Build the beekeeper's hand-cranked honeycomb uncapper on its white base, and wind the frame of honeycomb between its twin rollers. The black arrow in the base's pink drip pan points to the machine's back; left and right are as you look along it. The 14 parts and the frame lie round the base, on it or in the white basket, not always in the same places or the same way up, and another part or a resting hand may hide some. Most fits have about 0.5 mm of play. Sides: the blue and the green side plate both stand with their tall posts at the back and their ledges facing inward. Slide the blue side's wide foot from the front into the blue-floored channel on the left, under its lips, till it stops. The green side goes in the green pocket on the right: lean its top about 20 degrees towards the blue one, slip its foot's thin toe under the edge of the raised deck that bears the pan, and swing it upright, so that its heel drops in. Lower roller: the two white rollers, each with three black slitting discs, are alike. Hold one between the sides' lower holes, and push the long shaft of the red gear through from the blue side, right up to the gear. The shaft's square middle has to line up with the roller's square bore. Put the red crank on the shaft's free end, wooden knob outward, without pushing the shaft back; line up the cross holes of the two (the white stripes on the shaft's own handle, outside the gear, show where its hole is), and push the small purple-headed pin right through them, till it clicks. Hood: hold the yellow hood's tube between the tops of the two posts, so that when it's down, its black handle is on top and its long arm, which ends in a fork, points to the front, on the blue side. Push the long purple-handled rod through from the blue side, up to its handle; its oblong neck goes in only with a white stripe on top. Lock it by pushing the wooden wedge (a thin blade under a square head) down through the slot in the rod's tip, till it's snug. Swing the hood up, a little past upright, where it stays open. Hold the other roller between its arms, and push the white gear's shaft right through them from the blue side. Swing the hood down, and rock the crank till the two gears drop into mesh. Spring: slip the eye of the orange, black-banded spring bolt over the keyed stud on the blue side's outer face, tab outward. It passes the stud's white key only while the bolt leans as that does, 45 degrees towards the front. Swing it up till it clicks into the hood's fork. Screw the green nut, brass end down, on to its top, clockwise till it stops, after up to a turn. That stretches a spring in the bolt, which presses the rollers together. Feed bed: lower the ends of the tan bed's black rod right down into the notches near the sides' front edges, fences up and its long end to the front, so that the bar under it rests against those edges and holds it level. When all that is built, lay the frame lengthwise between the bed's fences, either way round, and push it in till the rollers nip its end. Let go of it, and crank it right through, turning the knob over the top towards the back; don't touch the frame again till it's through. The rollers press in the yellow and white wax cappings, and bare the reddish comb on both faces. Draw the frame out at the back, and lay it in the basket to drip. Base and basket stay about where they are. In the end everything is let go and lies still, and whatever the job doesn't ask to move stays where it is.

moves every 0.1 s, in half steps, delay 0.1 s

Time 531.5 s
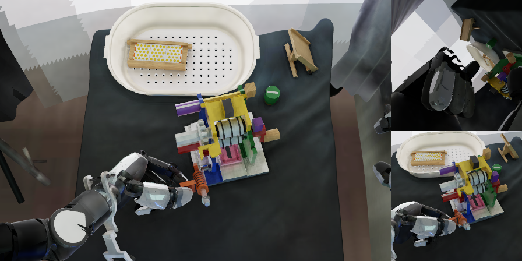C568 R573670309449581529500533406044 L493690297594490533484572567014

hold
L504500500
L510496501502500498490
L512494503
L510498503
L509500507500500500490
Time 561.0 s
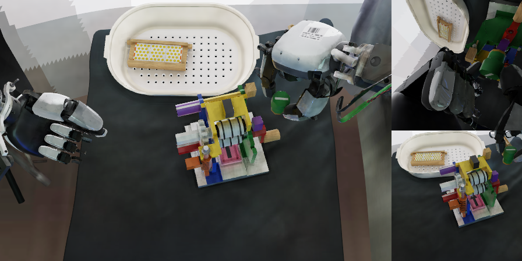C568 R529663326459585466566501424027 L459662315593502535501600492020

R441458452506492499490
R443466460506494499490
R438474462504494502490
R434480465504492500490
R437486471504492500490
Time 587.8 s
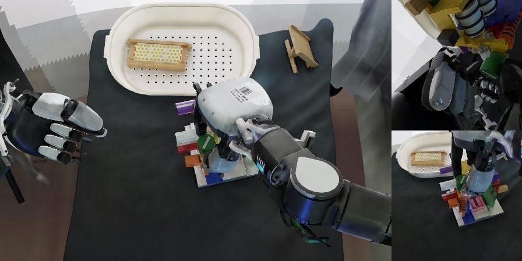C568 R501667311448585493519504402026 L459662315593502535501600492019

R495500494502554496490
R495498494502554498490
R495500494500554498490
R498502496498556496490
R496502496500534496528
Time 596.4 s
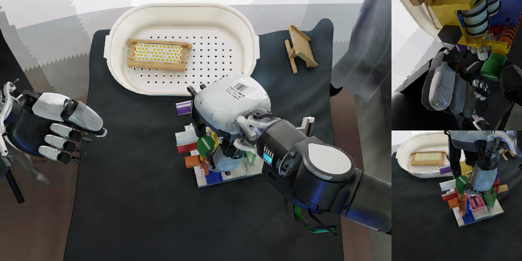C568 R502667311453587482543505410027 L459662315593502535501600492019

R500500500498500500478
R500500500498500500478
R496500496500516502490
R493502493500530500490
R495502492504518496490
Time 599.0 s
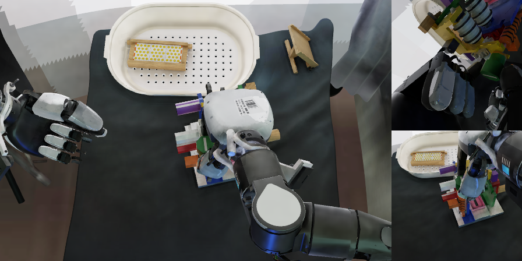C568 R502667310450586506496504400027 L459662315593502535501600492019

R498498502500518500490
R499498506502520500490
R498498504500520500490
R498500500500520500490
R500500500500500500490
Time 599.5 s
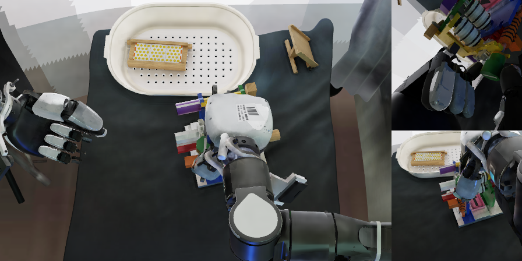C568 R502667310451586513481504402027 L459662315593502535501600492019

R500500500500500500490
hold
hold
hold
hold
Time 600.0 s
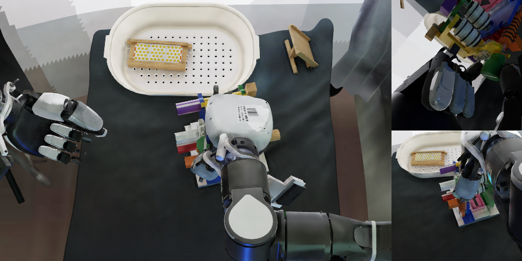C568 R502667310452586513481504402027 L459662315593502535501600492019

R501500506500506500490
R499500508500512500490
R499500506498514500490
R498500504500514502490
R498500504500514502490
R498500504500512500490
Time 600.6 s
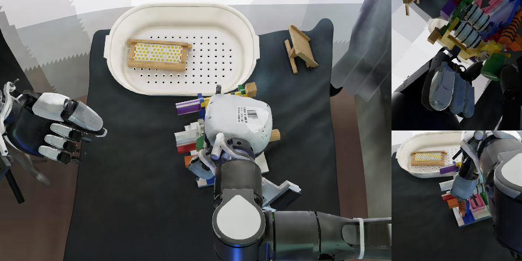C568 R502667310453586517471504404027 L459662315593502535501600492019

R498498504500512500490
R500500500500500500490
R500500500500500500490
hold
hold
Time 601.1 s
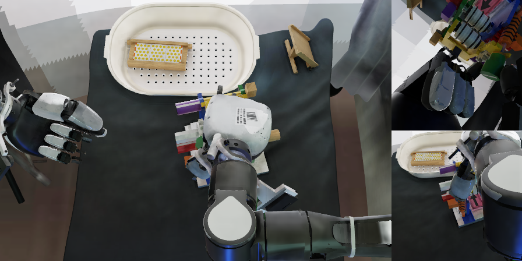C568 R502667310454587519468504405027 L459662315593502535501600492019

hold
hold
R500500500500500500524
R500500500500500500524
R500500500500500500520
R502500502500500500512
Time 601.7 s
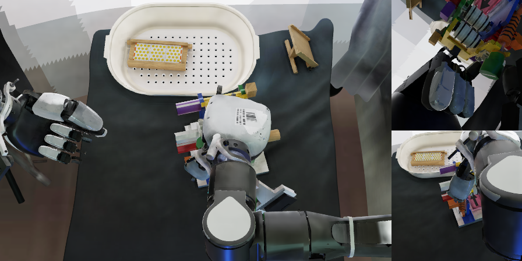C568 R501667310453586519468504405036 L459662315593502535501600492019

R502500502500500500508
R504500502500500498506
R504500502500502498505
R502500502500502500505
hold
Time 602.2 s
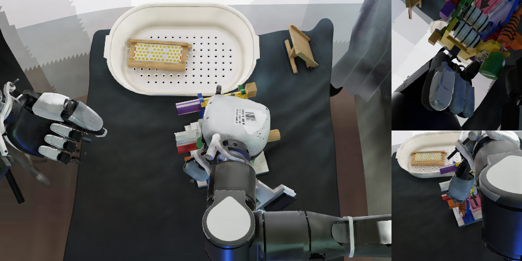C568 R501667310454587519468504405040 L459662315593502535501600492019

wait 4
R521470494495504507500
R545440489490510515500
R568442501487524532481
R579468510482536542481
R584494513475546549488
R580498516472550555500
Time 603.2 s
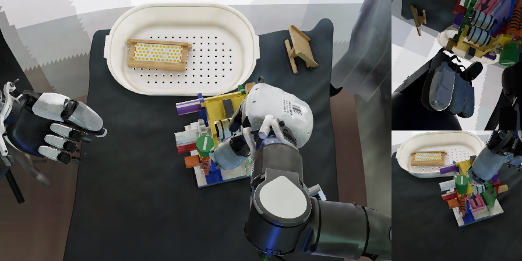C568 R514659310435573519451478415027 L459662315593502535501600492019

R567500521472550557500
R557500524472550557500
R547504529472548555500
R540504532472548555500
R536502540472550555500
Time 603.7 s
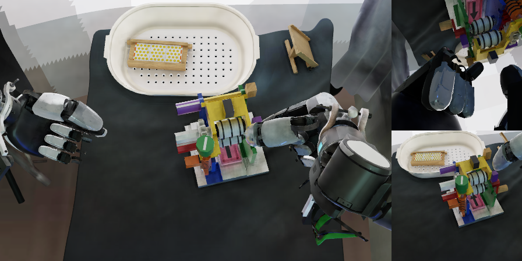C568 R524659315416542536445434449026 L459662315593502535501600492019

R535500545471552553500
R532502551471552551500
R526504554473550551500
R526504560473552549500
R529506563473554549500
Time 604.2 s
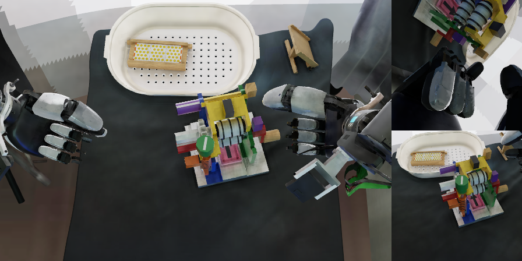C568 R531659327427516566470405490026 L459662315593502535501600492019

R531510569473554547500
R530512571473554547500
R534516575473556545500
R534520573472558543500
R536526571472558541500
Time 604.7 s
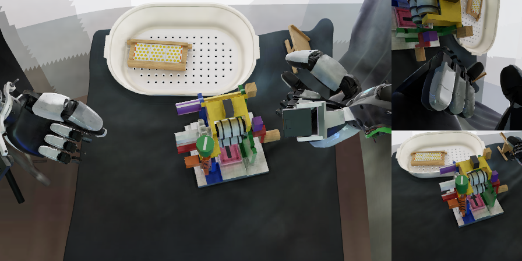C568 R539662344462513592514403519026 L459662315593502535501600492019

R535528569472558541500
R535536567472558541500
R533540565472560539500
R522550558472556535500
R509554551473550533500
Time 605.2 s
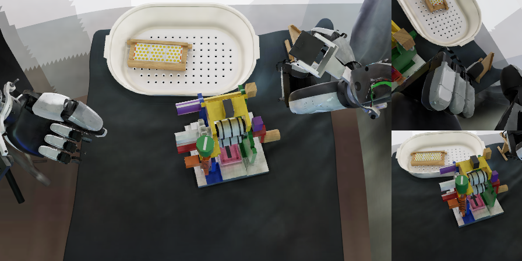C568 R548671359505531595558422523026 L459662315593502535501600492019

R498554540477542529500
R491552531478534522500
R488546523482528518500
R488540519486524516500
R491524511493512509500
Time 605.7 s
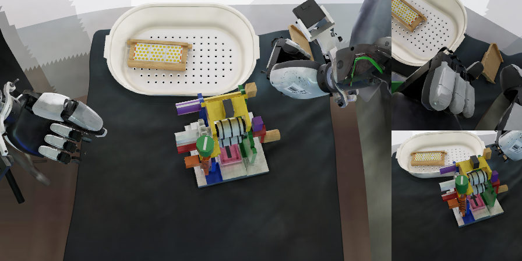C568 R549681366523550584577438515026 L459662315593502535501600492019

R492510503
R496502500
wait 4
R500520502
R502534504
R504538504
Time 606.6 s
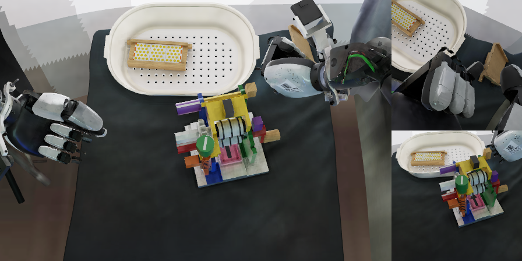C568 R548686367524552582579440514026 L459662315593502535501600492019

R503530506
R501524506
R501522506
R500520504
R502512504
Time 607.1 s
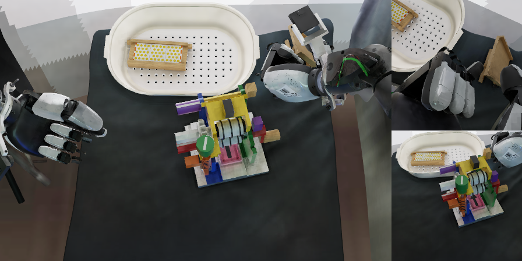C568 R548691368525552582579440514026 L459662315593502535501600492019

R500510504
R501512506
R503516508
R500512504
R500506500500500500476
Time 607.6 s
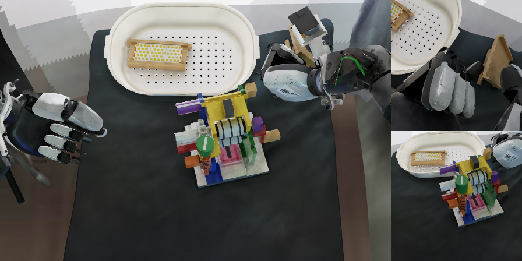C568 R549694370525552582579440513026 L459662315593502535501600492019

R498502500500498500476
R500500500500498500487
hold
hold
hold
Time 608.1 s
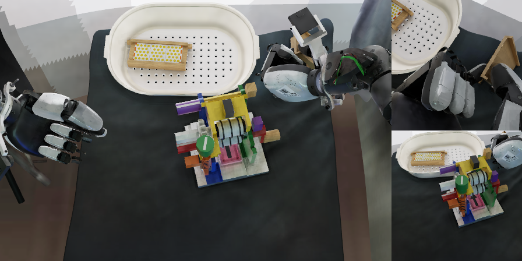C568 R549694370525552582579440514005 L459662315593502535501600492019

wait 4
R502482500
R502462500
R504450500
R502444504
R502464502
R502484502
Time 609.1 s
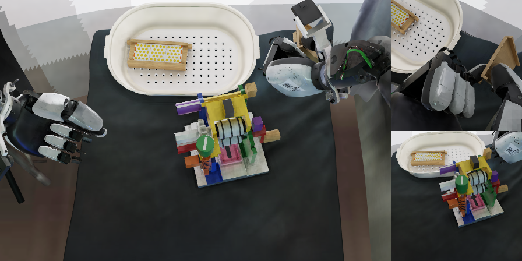C568 R549686369524552582579440514005 L459662315593502535501600492019

hold
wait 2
R515466474505486493499
R528436445513468489499
R538418422519456486499
R549422410520454484499
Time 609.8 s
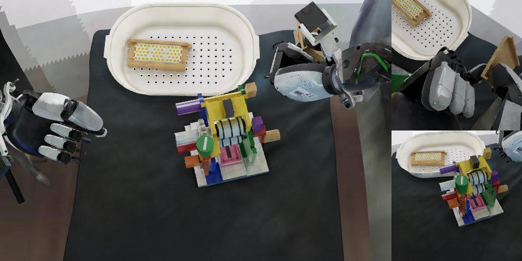C568 R550679363513546588572435523005 L459662315593502535501600492019

R535436398522448480499
R520448389522444480499
R504462385522440480499
R495470382522440478499
R486484385524440477499
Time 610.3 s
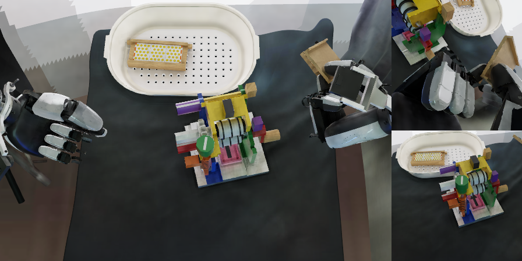C568 R553666338473528592543418538005 L459662315593502535501600492019

R476492384524438479499
R468506389522442480499
R460516392522444480499
R451526397522446480499
R443534401522446480499
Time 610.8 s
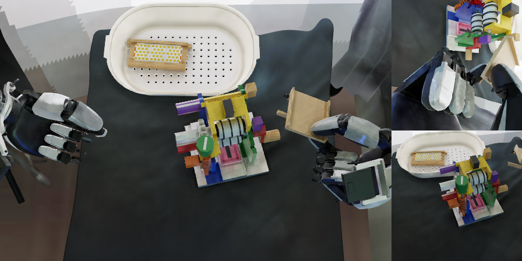C568 R543667309429520568503405530005 L459662315593502535501600492019

R434544412518450482499
R427552419517454486499
R427554433513460489499
R430554447511466491499
R448538483507478493499
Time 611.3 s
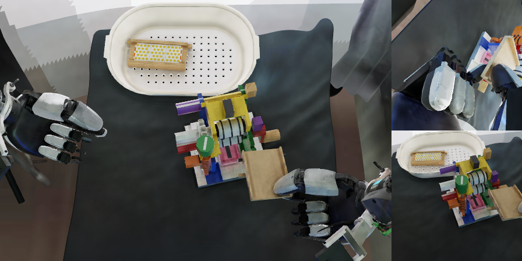C568 R529679292412523542481403514005 L459662315593502535501600492019

R461522512506486497499
R478508518504494500499
R491502511
hold
hold
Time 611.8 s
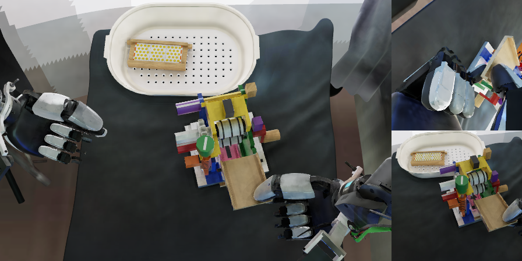C568 R524682293410524537479403510005 L459662315593502535501600492019

hold
R495498513500500496499
R492498523501502494499
R492498519
R491498513502500496499
R494498515501500494499
R492498517503500494499
